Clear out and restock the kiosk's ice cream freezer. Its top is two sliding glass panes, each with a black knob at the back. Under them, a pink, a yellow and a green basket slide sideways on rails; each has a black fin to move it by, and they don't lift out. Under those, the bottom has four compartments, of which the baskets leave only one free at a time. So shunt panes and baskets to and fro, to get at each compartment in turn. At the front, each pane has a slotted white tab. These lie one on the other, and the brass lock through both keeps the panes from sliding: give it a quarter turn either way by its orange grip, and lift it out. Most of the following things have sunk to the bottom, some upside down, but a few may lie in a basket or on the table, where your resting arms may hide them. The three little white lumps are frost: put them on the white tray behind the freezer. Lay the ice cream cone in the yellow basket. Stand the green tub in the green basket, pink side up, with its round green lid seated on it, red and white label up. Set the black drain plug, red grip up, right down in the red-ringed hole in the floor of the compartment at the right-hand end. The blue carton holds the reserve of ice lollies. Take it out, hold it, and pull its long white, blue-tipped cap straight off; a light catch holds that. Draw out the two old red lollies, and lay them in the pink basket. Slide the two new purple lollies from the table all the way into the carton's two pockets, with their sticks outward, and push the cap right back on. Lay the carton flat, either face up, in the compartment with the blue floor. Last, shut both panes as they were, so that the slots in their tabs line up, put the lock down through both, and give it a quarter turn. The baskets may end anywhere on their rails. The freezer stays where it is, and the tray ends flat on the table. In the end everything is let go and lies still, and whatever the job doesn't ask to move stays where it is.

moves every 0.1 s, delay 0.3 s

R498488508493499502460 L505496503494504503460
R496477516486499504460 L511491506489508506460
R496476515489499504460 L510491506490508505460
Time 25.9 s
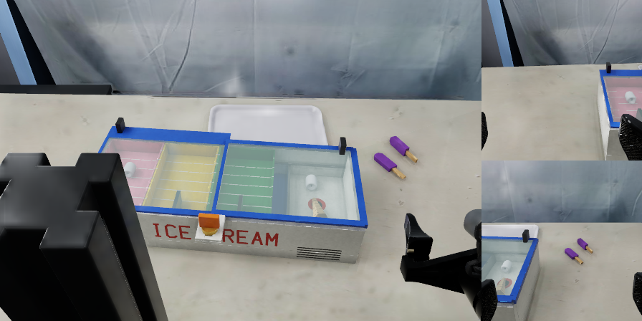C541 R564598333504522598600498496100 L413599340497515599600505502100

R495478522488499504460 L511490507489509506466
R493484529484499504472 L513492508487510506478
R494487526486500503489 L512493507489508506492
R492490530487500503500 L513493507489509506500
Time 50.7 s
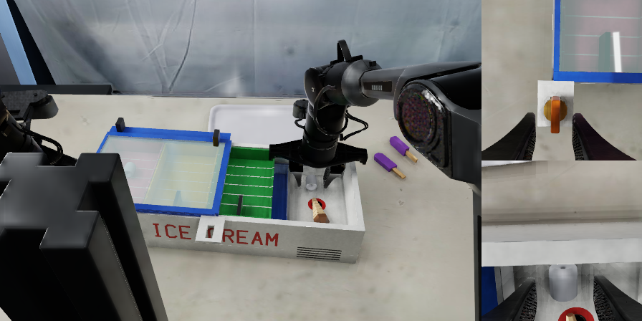C541 R533636390503599513599499489041 L432610357505596529600497492027

R497500503
R497499503
R498499503502499499460
R498499502501499499460
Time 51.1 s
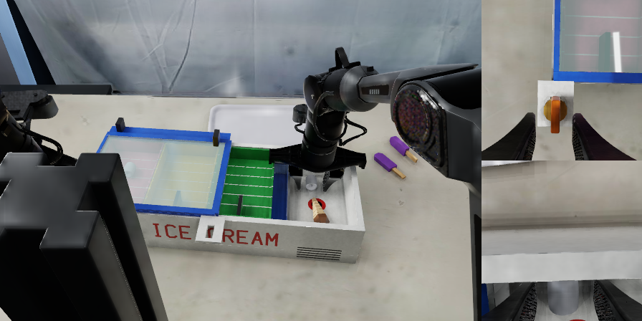C541 R533638391503599514599499488041 L432610357505596529600497492027

R499499502501499500475
R499499501501500500482
R499499501500500500482
R499499500500500500482
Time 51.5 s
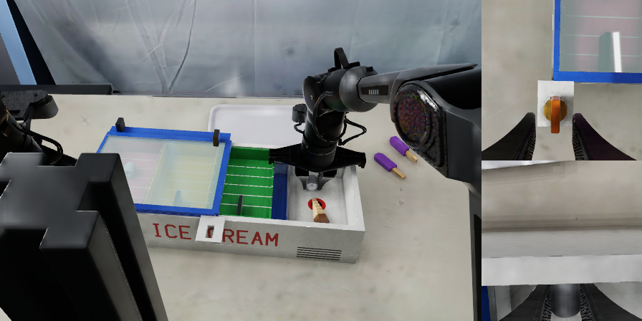C541 R533638391503599515599499489019 L432610357505596529600497492027

R500480498
R501461496
R500444496
R500436495
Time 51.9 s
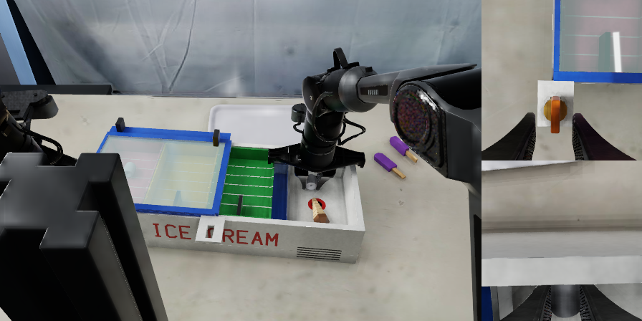C541 R533638392503599515599499490019 L432610357505596529600497492027

R495447509506497501490
R491460522511494501490
R492477520510495501490
R491487527513493501490
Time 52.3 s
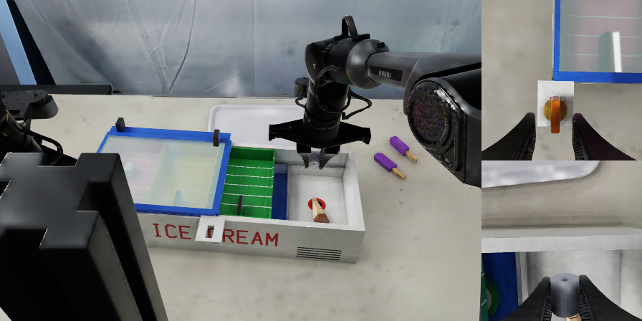C541 R532622392503599516599498489019 L432610357505596529600497492027

R489494535516492501490
R491495530514493501490
R490500533515493501490
R489504537516492501490
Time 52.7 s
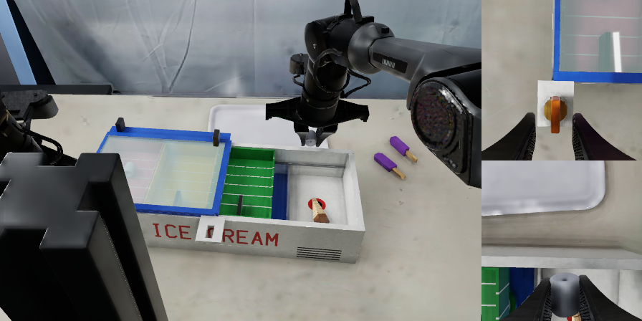C541 R530616398501596527600500495019 L432610357505596529600497492027

R490504530514493500490
R490509531514493500490
R489513533515493500490
R491513529513493500490
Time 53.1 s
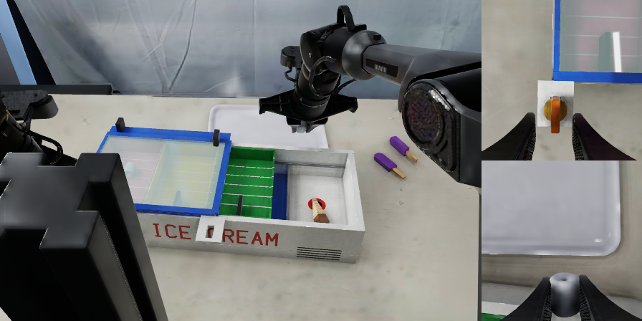C541 R527617409497590543600502502019 L432610357505596529600497492027

R492522524510494500490
R494526520507496500490
R495528518505497500490
R497519512503498500490
